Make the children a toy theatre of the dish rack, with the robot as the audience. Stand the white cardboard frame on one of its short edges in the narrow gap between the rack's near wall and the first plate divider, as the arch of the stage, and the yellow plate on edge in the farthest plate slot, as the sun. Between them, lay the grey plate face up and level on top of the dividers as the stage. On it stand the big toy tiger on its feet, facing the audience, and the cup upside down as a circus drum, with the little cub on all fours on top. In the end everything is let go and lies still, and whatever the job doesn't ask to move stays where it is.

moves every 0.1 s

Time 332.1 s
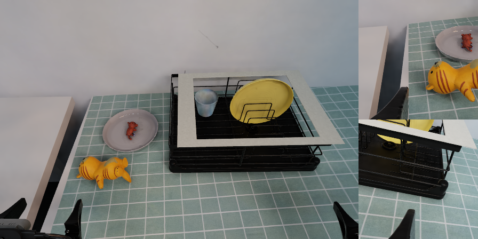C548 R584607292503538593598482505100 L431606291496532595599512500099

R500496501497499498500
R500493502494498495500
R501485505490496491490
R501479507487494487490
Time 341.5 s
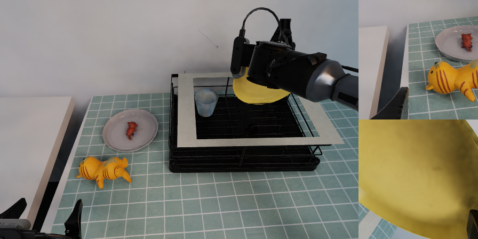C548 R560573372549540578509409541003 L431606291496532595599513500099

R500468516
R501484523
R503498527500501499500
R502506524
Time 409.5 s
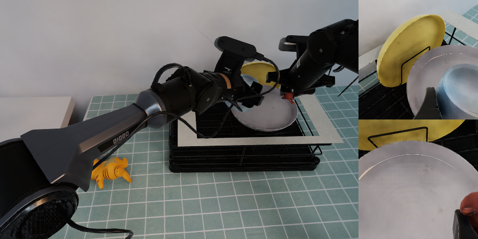C548 R570598362507590543598501482026 L538587354560550563572499431058

R537484497501484499500 L545511503501506500500
R535484497501485499500 L542512504500505500500
R531486497501487499500 L536512503500505501500
R526489497500488499500 L531512502499504501500
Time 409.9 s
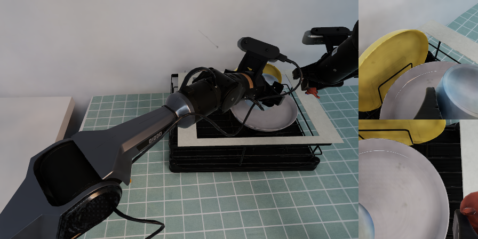C548 R581593361500590544600502498026 L550588356564547561569500427058

R522491496500490499500 L526512501499503501500
R517491497500493499500 L521511499499503502500
R514490499501494500500 L518510498499503502500
R512491500501495500500 L516509498498502502500
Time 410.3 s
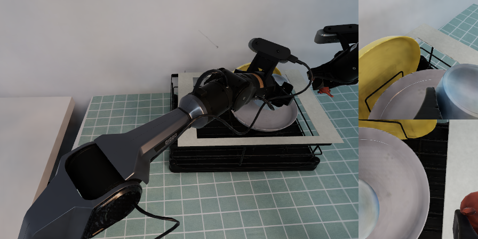C548 R586592360496590544600501507026 L556590357566547559567500426058

R511492499501496500500 L515509498
R510492499501497500500 L513509498498502501500
R510492499501497500500 L513510497
R510492500501497500500 L513510498
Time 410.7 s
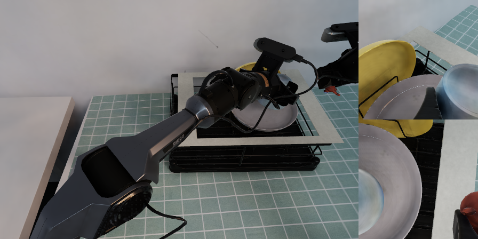C548 R589591360494590543599501511026 L559590358566546559566499425058

R509493500 L511509497
R506494500 L508509496
R503496500 L506508496
R502496501 L505507496
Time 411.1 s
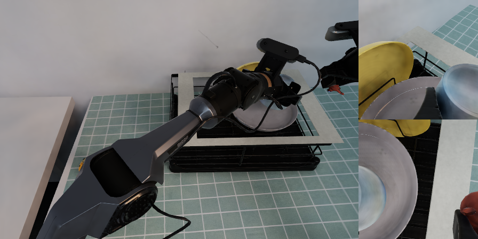C548 R590590360494590543599501512026 L561591358567547558566499425058

R502496501 L504507496
R502497500 L504508496
R502498500 L504507497
L502504498
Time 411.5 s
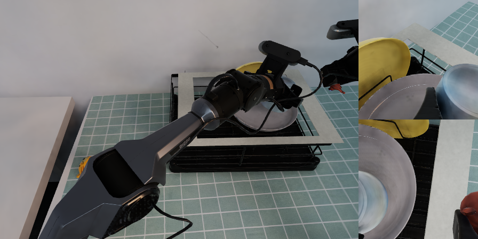C548 R591589360494590544599501512026 L562592357567548557565499424058

hold
hold
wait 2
L500502500501497499500
L500505500502493497500
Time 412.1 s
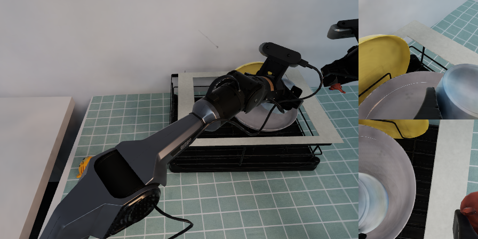C548 R591589360494590544599501512026 L562594357565549558567499426058

L500510499503487495500
L501509497504484493500
L501502497504487493500
L501499498504490494500
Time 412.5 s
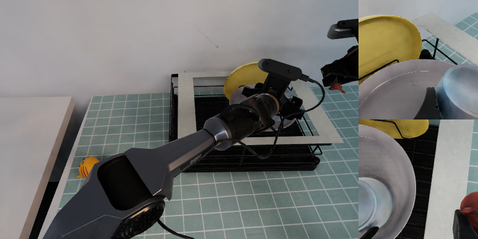C548 R591589360494590544599501512026 L562599356557544570578500437058

L500499500503492494500
L499501500502492495500
L499503499501494497500
L499507499500496499500
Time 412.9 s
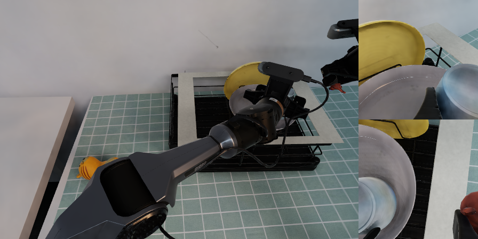C548 R591589360494590544599501512026 L563598356554538575582497443058

L498512500
L497516501500497501500
L498515501
L498512500
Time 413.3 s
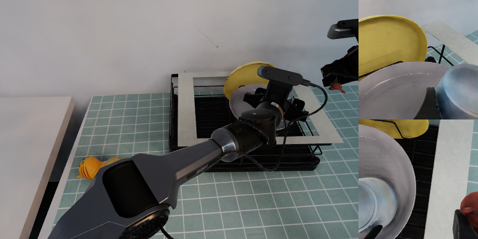C548 R591589360494590544599501512026 L563600356553538576583497444058

L498508500
L498506500
L498505500
L498505500
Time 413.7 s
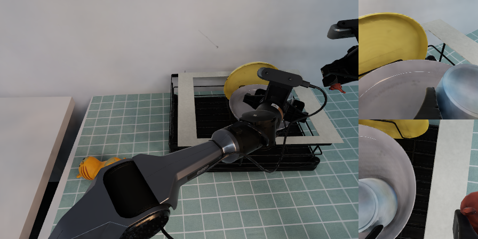C548 R591589360494590544599501512026 L563601356552538576583497444058

L498505500
L499504500
L499503500
L499503500
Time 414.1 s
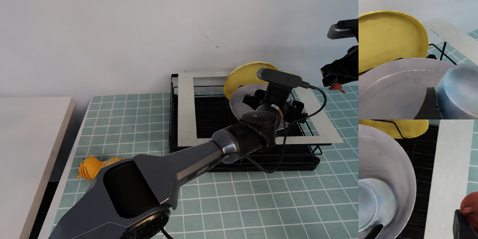C548 R591589360494590544599501512026 L562601356552538576583497445058

L499503500
L500502500
hold
hold
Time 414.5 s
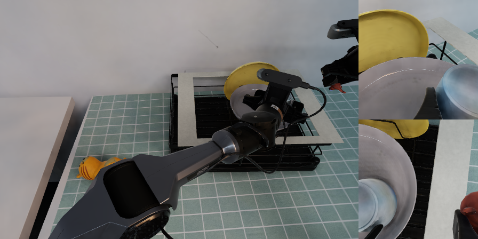C548 R591589360494590544599501512026 L562601356552538576583497445058

L500501500499500500523
L500501500499500500523
L500500500499500499514
hold
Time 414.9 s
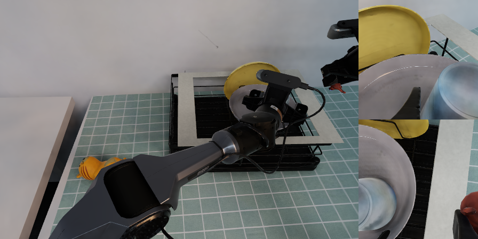C548 R591589360494590544599501512026 L562602356551539576584497445080

L501498500
L501498500
L501498500
L501498500
L501498500
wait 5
L497491495
L493484490
L488474483
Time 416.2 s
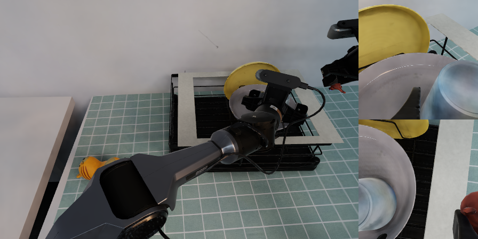C548 R591589360494590544599501512026 L561601354551540576584496445080

L486464478
L487466480
R489500500 L478473482498497498500
R478500500 L468481483495494496500
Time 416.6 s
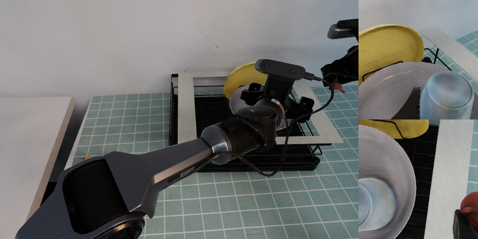C548 R590589360493589544599501512026 L557590348553539576583494445080

R479500500501501501500 L470489487494494496500
R471500501 L470494492494493495500
R465501501501502501500 L469499494493492495500
R460502502502503501500 L467503496492491494500
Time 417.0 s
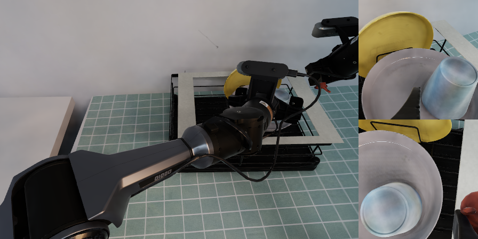C548 R580588360492589545599503511026 L549589343550542575586483452080

R458502502502503501500 L466502498492490494500
R463503502502503501500 L469501500493491494500
R470503501502502501500 L472500501495492495500
R476504502 L476500501496494496500
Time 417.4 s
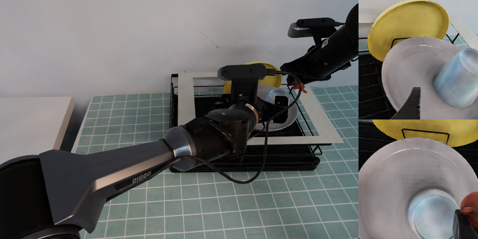C548 R567587360492588546599504510026 L541590342547545576588473461080

R481504502 L480500501497495498500
R487504502 L485499501498496499500
R490508503501501500500 L487498500499497499500
R492510503 L487499500498497499500
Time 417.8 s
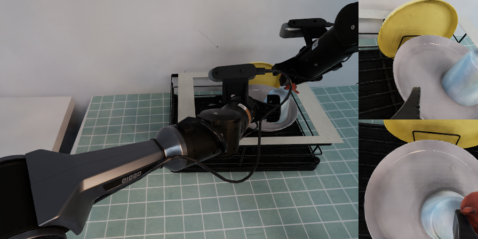C548 R563587360492588547599505509026 L538590342546546576589470465080

R493512503 L486500500498496499500
R493514502 L487500500498497499500
R493515502 L486500500498496498500
R493515503 L486500501498496499500
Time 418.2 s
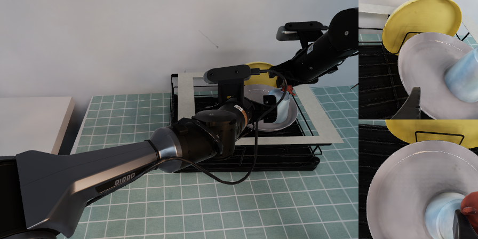C548 R562589360492587548600505508026 L536590341545547576589467467080

R495513503 L488499501498497499500
R496511502 L491498501
R498511502 L492499501
R498511502 L493500501
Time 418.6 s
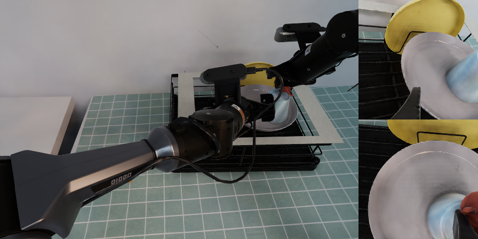C548 R561589360492587548600505508026 L535590342545548576589465469080

R498511502 L493500501
R498511502 L493499501
R498509501 L495499501
R499505501 L496499501
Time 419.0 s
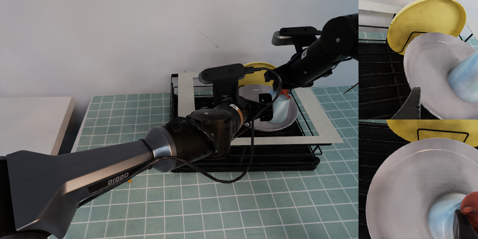C548 R561592360492588548600504508026 L534590342545548576589466469080

L497500501
L498501501
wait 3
R501503500499499498500
R502506500498497496500
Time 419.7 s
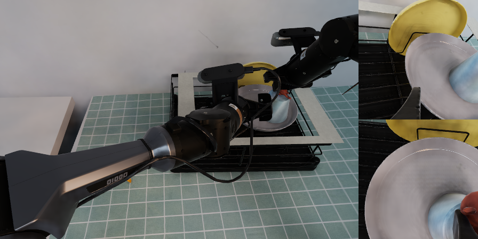C548 R561593361493588547600503509026 L534590342544548576589466469080

R502507501497496495500
R502507500497497496500
R502506499498497497500
R501505499499497497500
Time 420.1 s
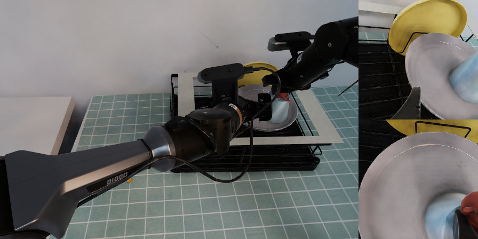C548 R561595361495589545599500511026 L534590342544548576589466469080

R501503499499498498500
R501502499
hold
hold
hold
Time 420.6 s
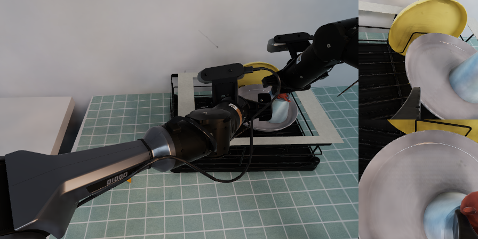C548 R561596361495589545599499512026 L534590342544548576589466469080

R500501499499499499518
R500501499499499499518
R501501499499500500510
hold
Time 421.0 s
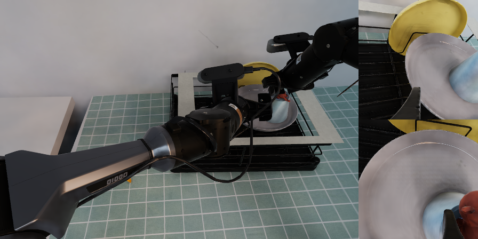C548 R561596361495589545599499513043 L534590342544548576589466469080

hold
hold
hold
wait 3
R499490495 L492501498498498498500
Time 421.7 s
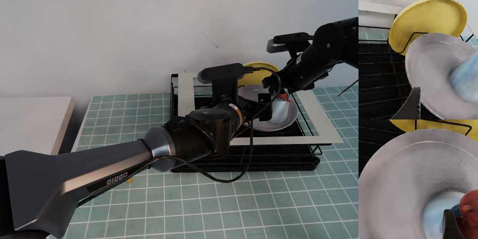C548 R561596361496590544599499513043 L533590342544548576589466470080

R500479491 L485503497496496496500
R502467485500502502500 L474503496492493492500
R503456482502503504500 L468502495490491489500
R502458485503504505500 L473501495491492490500
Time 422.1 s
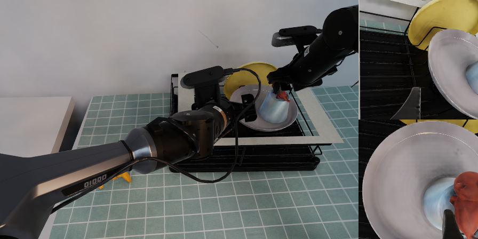C548 R562589356495591541599500512043 L524591341540552576589460480080

R503471487503508509500 L472502493490492489500
R506483488501513513500 L467503492488491488500
R507489492501512512500 L476502493491493489500
R508492491500513513500 L473501494490492488500
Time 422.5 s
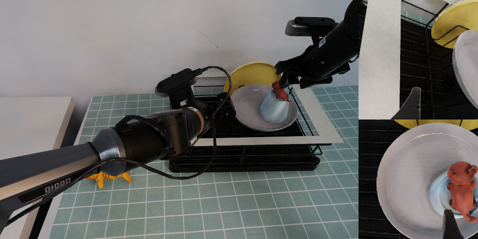C548 R562584353489590542599511502043 L513593339537556574586449495080

R508493489500514514500 L469502493489491488500
R508493491501512512500 L476501493491493489500
R507492491501513513500 L473503493491492489500
R508491491501515514500 L469504493490492489500
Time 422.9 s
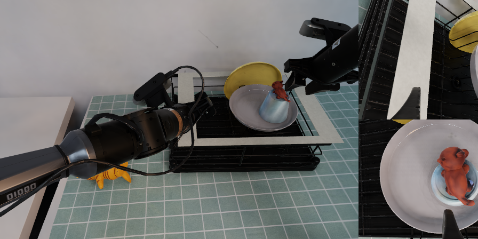C548 R564584348483590540597523489043 L503594337535561571580441511080

R507491494502513512500 L477502494492494491500
R507491494502514513500 L474502494491493490500
R508491493502515514500 L470504493490492489500
R507491495503512512500 L477503494492494490500
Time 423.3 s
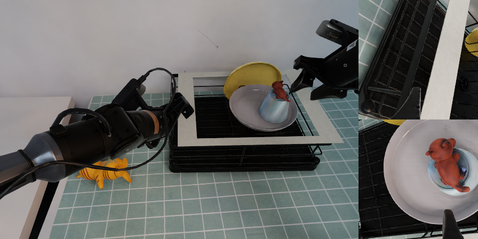C548 R566584345477588541590535475043 L492596336534566567571435527080

R507491495503513513500 L474504494491493489500
R508491494502515514500 L471504494491492489500
R507491495502513512500 L477502495493494490500
R508491494502514512500 L474504495492493490500
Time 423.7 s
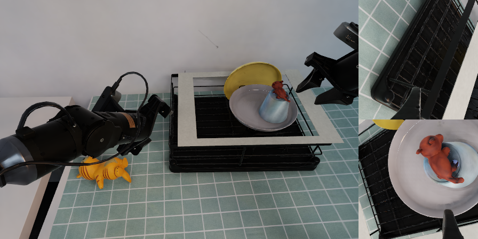C548 R568583342471586542581546463043 L483597334536569563561432541080

R508491493502515513500 L469507494490491489500
R508492495502513511500 L474507495492493491500
R508491495502514512500 L473508494491493491500
R509491493502515514500 L469509493490492490500
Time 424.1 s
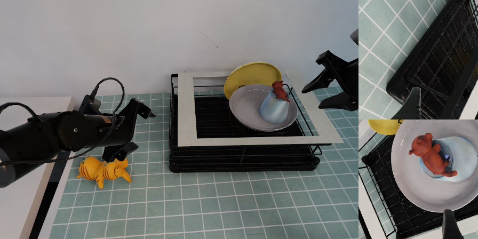C548 R569582339466583545569554452043 L473600332537573558549432554080

R508492494502513512500 L474508494492493492500
R508492494502514512500 L473509493491492491500
R509492493501515513500 L470511493490491490500
R508492495502514511500 L474509494491493491500
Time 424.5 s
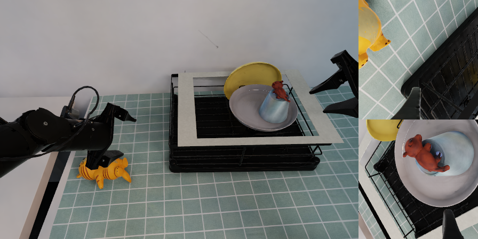C548 R571581336461578548554562443043 L462603331538575554536434567080

R508492494502514512500 L473510494491493491500
R509493493501515513500 L469512494490492490500
R509493494501514511500 L474512494491493491500
R509493494501515512500 L473516494490493491500
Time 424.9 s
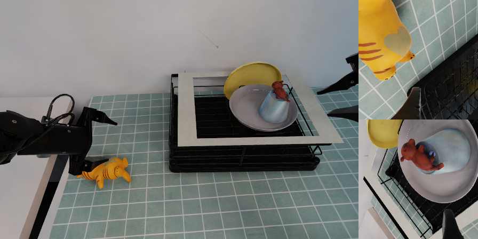C548 R572581333458575552540566437043 L453605330540576551523438574080

R509493493501516513500 L470519493488492490500
R509493494501514511500 L474518494489493491500
R509493494501514512500 L473518493489492490500
R510493493501515512500 L470519493488491489500
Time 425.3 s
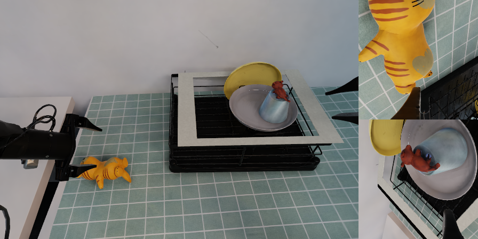C548 R574580330456569557520569431043 L441610328543578546509446584080

R508494493501513511500 L474517494489493490500
R507495494501511509500 L473517494489493490505
R506495495501510508500 L470516496489492490505
R506496496500508506500 L473513497491493491500
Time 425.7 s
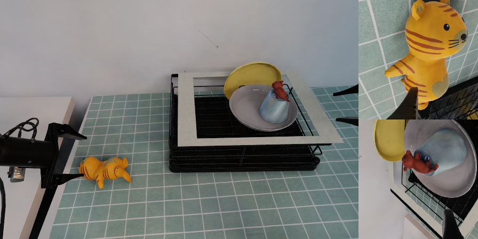C548 R576579328455565561506570429043 L431615326547578541494457590084

R505496498501506504500 L476512497492493492500
R503497499501504502500 L479511497492494492500
R502497499501503501500 L480511497493495493500
R502497499 L483510497493496494500
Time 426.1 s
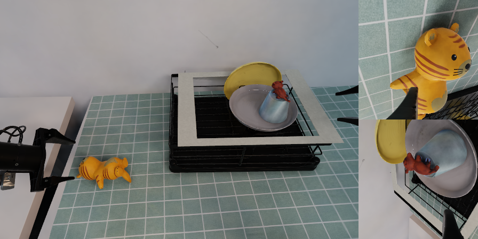C548 R576579328456565562503570429043 L424618325550577539485464592084

R502497499 L487508497494497495500
R502498499 L490507498495497496500
R502499500 L492506498496498497500
R502499501 L492506498496498497500
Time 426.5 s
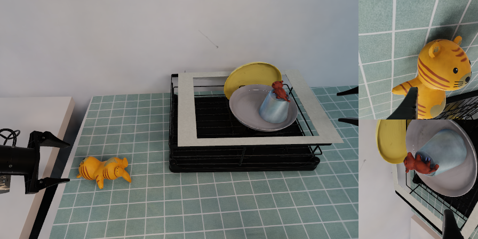C548 R576578327456564563501570429043 L420620325552577537481468593084

R502499502 L492506498496498497500
R501499501 L492507498495498497500
R501500501 L493506498496498497500
L495505498497499498500
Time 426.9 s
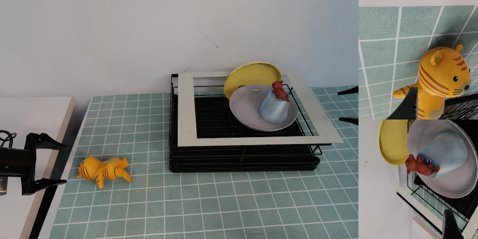C548 R577578327457564563501571429043 L418621324552577536478471593084

L498503499
L499502499
L500502500
L500503500
L500503500
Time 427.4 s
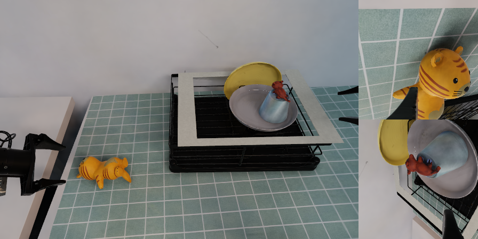C548 R577578327457564563501571429043 L417621324553577536477472593084

L500502500
hold
hold
hold
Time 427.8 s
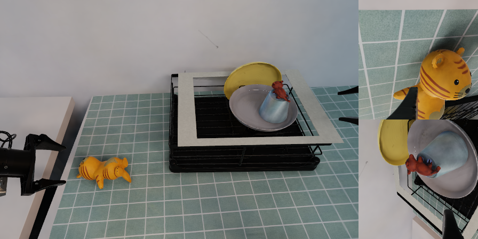C548 R577578327457564564501571429043 L417621324553577535477473594084

hold
L506505502499502497500
L512510504499504494500
L520517507498506491500
L525519510499507489500
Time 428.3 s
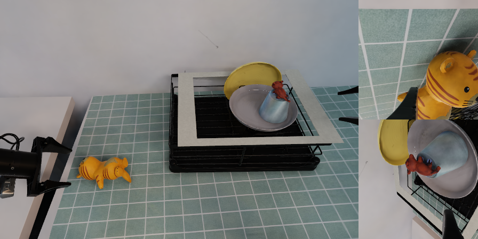C548 R577578327457564563501571429043 L421626325559575530479478595084

L522516510500506491500
L519513509501504493496
L516511509501502496500
L515509508501502497500
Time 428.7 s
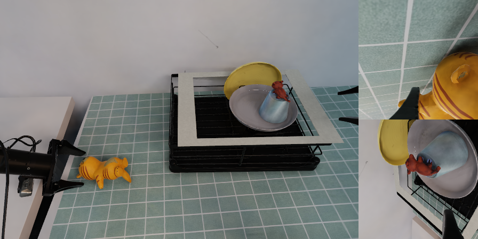C548 R577578327457564563501571429043 L427631327567570526482481597081

L511508507
L508508506
L507507506502500499500
L507507506
